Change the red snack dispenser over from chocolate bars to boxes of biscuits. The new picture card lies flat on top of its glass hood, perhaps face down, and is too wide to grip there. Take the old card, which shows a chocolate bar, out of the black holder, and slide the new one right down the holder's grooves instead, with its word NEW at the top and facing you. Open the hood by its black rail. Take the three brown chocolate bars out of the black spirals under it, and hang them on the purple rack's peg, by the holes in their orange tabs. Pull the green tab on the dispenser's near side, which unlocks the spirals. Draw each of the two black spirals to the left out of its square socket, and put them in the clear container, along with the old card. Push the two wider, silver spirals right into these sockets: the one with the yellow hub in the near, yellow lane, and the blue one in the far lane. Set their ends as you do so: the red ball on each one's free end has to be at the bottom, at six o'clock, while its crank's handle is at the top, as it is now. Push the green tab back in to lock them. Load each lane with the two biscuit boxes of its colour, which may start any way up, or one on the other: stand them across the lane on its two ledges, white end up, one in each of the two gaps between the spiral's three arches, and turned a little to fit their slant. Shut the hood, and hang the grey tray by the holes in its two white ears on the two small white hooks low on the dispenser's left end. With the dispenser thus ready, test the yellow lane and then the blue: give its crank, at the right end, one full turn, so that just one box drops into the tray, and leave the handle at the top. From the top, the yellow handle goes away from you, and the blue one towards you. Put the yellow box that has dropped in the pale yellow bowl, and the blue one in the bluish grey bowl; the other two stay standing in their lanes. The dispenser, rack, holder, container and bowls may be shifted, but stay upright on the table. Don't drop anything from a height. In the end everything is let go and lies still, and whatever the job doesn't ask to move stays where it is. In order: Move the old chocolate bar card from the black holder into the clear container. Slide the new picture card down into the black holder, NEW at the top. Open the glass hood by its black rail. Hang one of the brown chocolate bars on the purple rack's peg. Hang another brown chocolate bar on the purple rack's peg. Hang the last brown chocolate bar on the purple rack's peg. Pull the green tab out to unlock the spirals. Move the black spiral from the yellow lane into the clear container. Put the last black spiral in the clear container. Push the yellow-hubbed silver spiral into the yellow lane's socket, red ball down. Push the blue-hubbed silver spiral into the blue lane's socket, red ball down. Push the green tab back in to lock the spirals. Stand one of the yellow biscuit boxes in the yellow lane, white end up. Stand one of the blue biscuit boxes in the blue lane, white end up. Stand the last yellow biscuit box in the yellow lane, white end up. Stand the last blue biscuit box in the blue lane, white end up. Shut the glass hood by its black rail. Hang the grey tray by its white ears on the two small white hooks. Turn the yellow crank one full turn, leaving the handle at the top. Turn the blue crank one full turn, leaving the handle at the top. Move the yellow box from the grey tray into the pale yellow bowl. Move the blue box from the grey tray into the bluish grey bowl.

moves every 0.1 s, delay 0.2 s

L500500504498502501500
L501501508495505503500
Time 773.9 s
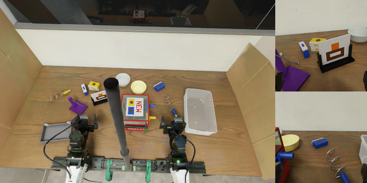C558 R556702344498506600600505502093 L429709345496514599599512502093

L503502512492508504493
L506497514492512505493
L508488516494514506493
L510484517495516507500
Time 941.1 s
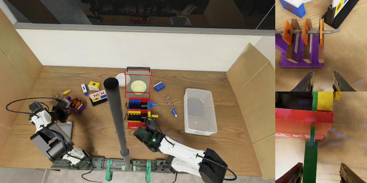C558 R527731327505583555600494500044 L397722356534572561587501451024

R491492506503503506500
R494486499502503505500
R495478493502503504500
R496470487502502504500
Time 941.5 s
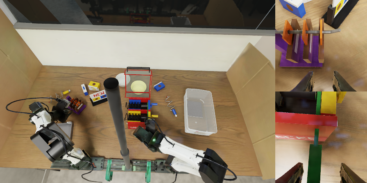C558 R526730327504583556600496499044 L397722356534572561587501451024

R495463485503502505500
R495467493503499504500
R494472501502497503500
R495477509499488498500
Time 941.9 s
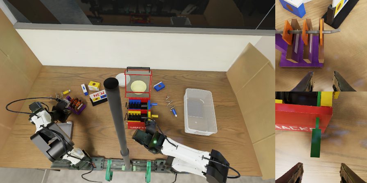C558 R525722322502584555600497501044 L397722356534572561587501451024

R495478513496479494500
R494477519492467490500
R491478520489457487500
R488483521486448485494
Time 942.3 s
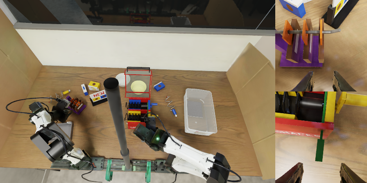C558 R525714328497586551599494515044 L397722356534572561587501451024

R486487521485442484494
R484492521484439485494
R483495522484437486500
R484500523484438487500
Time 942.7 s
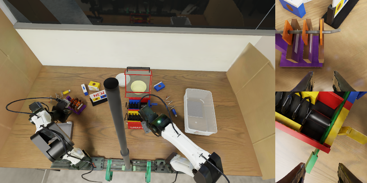C558 R523710337494594534583486554038 L397722356534572561587501451024

R484504524485439489500
R486507522487445491500
R488509520489451493500
R492510514492462496500
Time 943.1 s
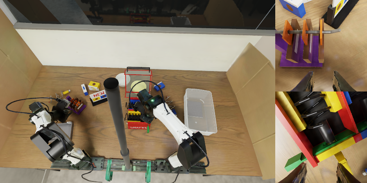C558 R519713348497600510534492594036 L397722356534572561587501451024

R494511511494471497500
R496514505496481499500
R497518502497488500500
R498514500498493501500
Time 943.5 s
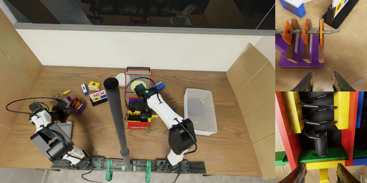C558 R516717352500600504508496600036 L397722356534572561587501451024

R501512495496496500500
R501509494496497500500
R501508495496498500500
R501508495496498500500
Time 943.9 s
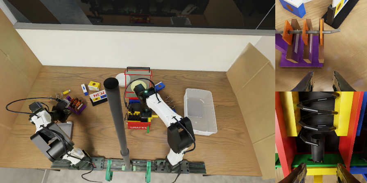C558 R516718353499600505505495600036 L397722356534572561587501451024

R501508495496499500500
R500507495497499500500
R500504497
R499501498
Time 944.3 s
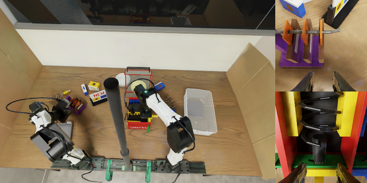C558 R516720352500600502504498600036 L397722356534572561587501451024

hold
hold
hold
R500506500
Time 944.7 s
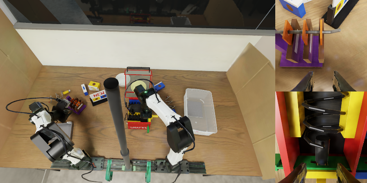C558 R516720351499600502503498600036 L397722356534572561587501451024

R499512501
R499515500
R500514499499501500500
R500512499
R499507499
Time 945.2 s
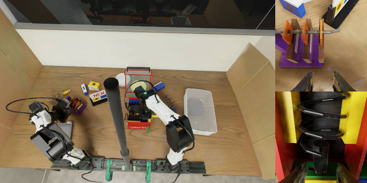C558 R516725352499600502503498600036 L397721356534572561587501451024

R499507499
R499507500
R499508499
R499509499
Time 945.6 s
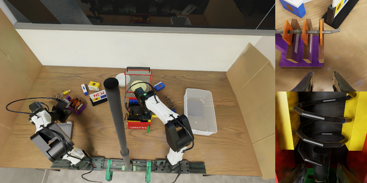C558 R516727352499600501503499600036 L397721356534572561587501451024

R500506499
R500503499
hold
hold
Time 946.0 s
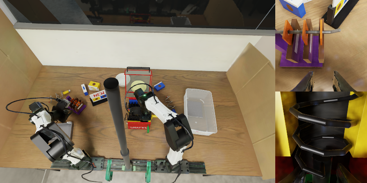C558 R516729351499600501503499600036 L397721356534572561587501451024

hold
R499500500500502500463
R499500500500501500463
R500500500500501500480
R500500500500501500480
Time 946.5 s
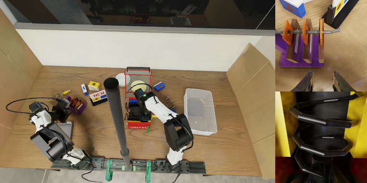C558 R516729352499600501503499600020 L397721356533572561587501451024

R500500500500501500480
R493499500
R487499500
R481499500
R476498500
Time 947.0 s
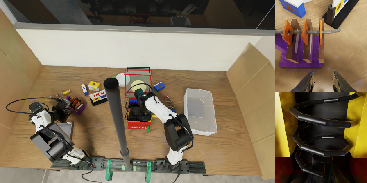C558 R515729352499600501505499600020 L397721356533572561587501451024

R476495501
R478493501
R484483501
R490474502
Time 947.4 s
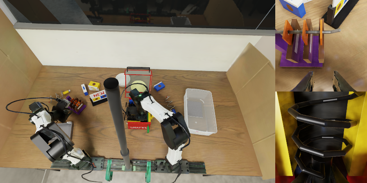C558 R509730352499600501505499600020 L397721356533572561587501451024

R492462505503500502490
R492457505503500503490
R494458505504500503490
R496460505504501503490
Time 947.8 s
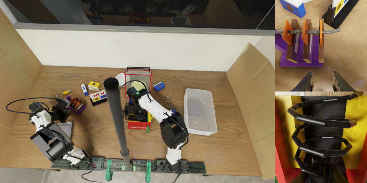C558 R508721351501600498506501600020 L397721356533572561587501451024

R508468505503505504490
R517473506503509504490
R536474505502516505490
R549471505502521506490
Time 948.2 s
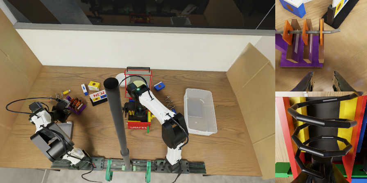C558 R510716352501600497510503599020 L397721356533572561587501451024

R564470503501528507490
R571473501499531507490
R572478501498533507490
R570480501498533507490
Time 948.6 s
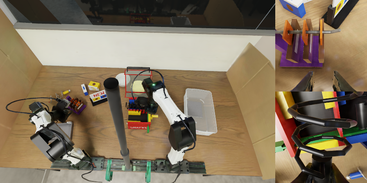C558 R535709354495600496544506590020 L397721356533572561587501451024

R567483500498534507490
R567483502499535507490
R568486507500537507490
R570490512499539507490
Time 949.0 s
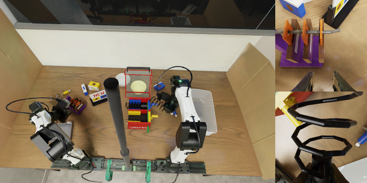C558 R558707352488599493573514567020 L397721356533572561587501451024

R571502513497542507490
R570510514497543507490
R562517514497540506490
R554522516498536505490
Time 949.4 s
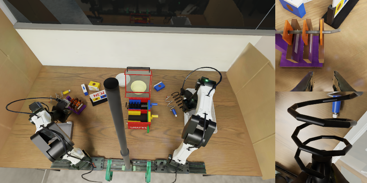C558 R588711353477597497595523520020 L397721356533572561587501451024

R542526517500527503490
R535526516501520502490
R523523513501512501490
R515520510502506501490
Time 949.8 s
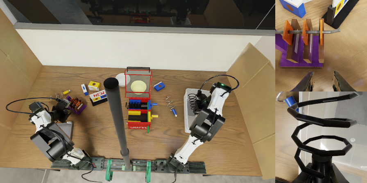C558 R601721355474596500596526493020 L397721356533572561587501451024

R505525508502503500490
R498534504
R493539499
R490538497
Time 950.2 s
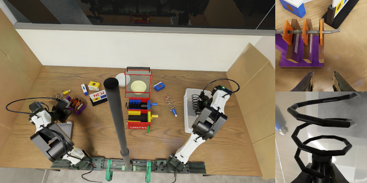C558 R606731358475597504596525488020 L397721356533572561587501451024

R491529498
R491521500
R493511502
R495504502
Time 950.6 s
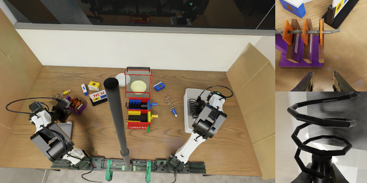C558 R604743357474597503596526486020 L397721356533572561587501451024

R496501501
R496501501
R496501501
R496501501
R496501501
R498501500
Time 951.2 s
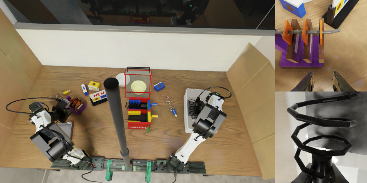C558 R603744358474596503595526486020 L397721356533572561587501451024

hold
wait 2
R500501500500499500520
R500501500500499500520
R500501500500500500516
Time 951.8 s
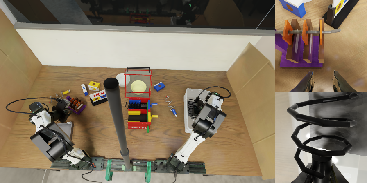C558 R603744358473596503595527486023 L397721356533572561587501451024

hold
R501498501
R501498501
R502490501
R504481501
R507470502
R511460505503500498500
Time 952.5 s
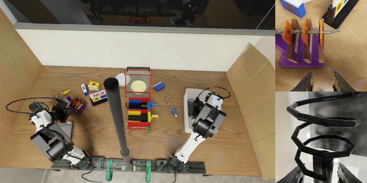C558 R602744356472596501595528486039 L397721356533572561587501451024

R514456507505498497500
R515455507506497496500
R517456508507492495500
R519457508508487495500
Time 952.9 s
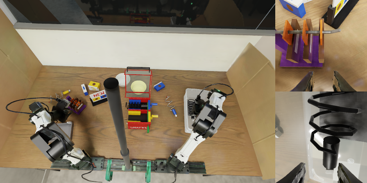C558 R603733357470595499595530488039 L397721356533572561587501451024

R514456508508480494500
R509457507508474493500
R499463509508470491500
R490467513509468490500
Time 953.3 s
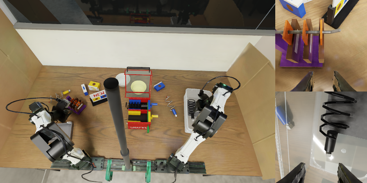C558 R605721359472596500596528503039 L397721356533572561587501451024

R474469514508467490500
R466466514509467490500
R453463509510466490500
R443461506511466491500
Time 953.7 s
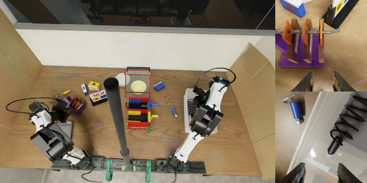C558 R596716365478597497591522536039 L397721356533572561587501451024

R434466499508467492500
R431476494505468493500
R431486493503470493500
R432491494503471493500
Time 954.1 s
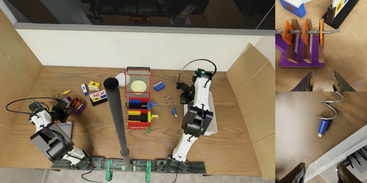C558 R568708369485599497569513572039 L397721356533572561587501451024

R433495497505472493496
R433497500507472494500
R436501502508472494500
R438506504508472494500
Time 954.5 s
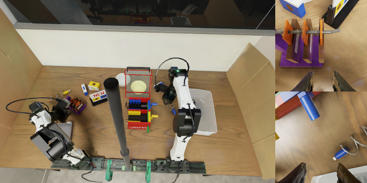C558 R544709370490599494545510589036 L397721356533572561587501451024

R448512504506475493500
R457518506504477493500
R473518508504483494500
R483514509504487495500
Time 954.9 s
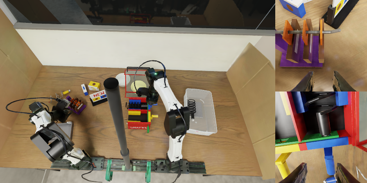C558 R521713371495600497516503599036 L397721356533572561587501451024

R494512507504492496500
R500515505503495497500
R504512502501497497500
R506506500500498497500
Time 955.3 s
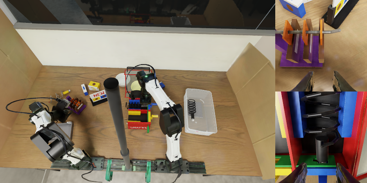C558 R515719373497600501506499600036 L397721356533572561587501451024

R505501501
R505500501
R504500502
R504500502
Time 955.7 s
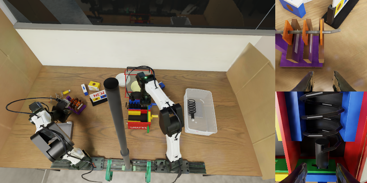C558 R515720373497600500505500600036 L397721356533572561587501451024

R504500502
R503499501
R502499501
hold
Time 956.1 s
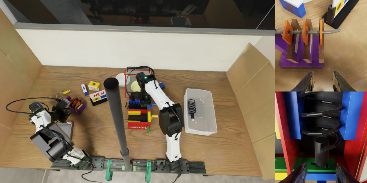C558 R516720373499600501504500600036 L397721356533572561587501451024

hold
hold
R500505500
R499511500
R500515499
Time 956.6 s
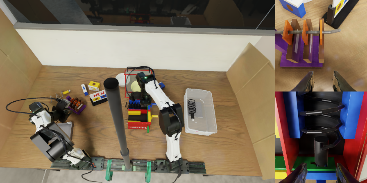C558 R516721373499600501504499600036 L397721356533572561587501451024

R500514498
R500512498
R500508499
R500508499
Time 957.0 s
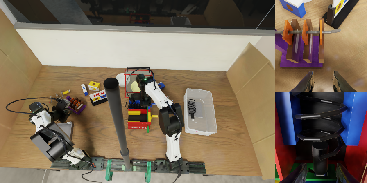C558 R516725373499600501504499600036 L397721356533572561587501451024

R499509499
R499511498
R499510498
R499508498
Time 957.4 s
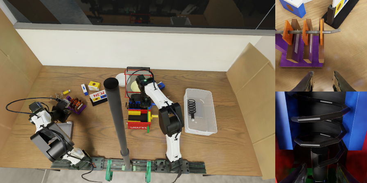C558 R516727373499600502504498600036 L397721356533572561587501451024

R499505499
R499504499
R499504499
R499503499
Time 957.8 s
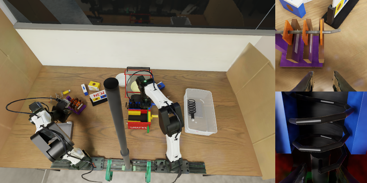C558 R516729373499600501504499600036 L397721356533572561587501451024

R499503499
R499503499
R499502499
hold
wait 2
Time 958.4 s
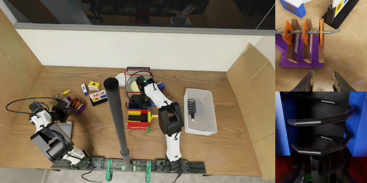C558 R516729373499600501504499600036 L397721356533572561587501451024

R499500499500500500464
R500500500500500500464
R500500500500500500480
R500500500500500500480
R500500500500500500480
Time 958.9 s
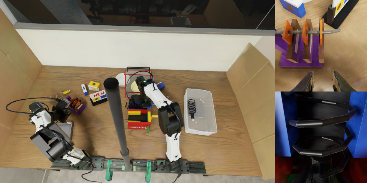C558 R516729373499600501503499600020 L397721356533572561587501451024

R494500500
R488499500
R482499500
R478498501
R478496501
R480494501
R486486502
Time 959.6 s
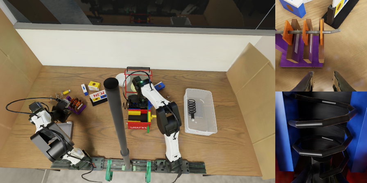C558 R510729373500600502502498600020 L397721356533572561587501451024

R491477502
R494467502
R494460503502500502490
R495459503502500503490
